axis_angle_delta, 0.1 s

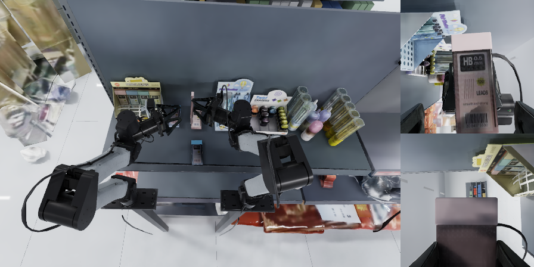R 303 -17 215, 43 90 1, -2 2 -100, 47. L 263 50 209, 53 -85 -1, 0 -1 100, 75. Camera -181 -26 844, 50 -1 -87, 2 -100 3

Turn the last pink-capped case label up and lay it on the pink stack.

right gripper: 3.7
left position: 0.3 -2.8 0.8; rotation: -0.07 0.22 -0.97 5.0; gripper: 7.5
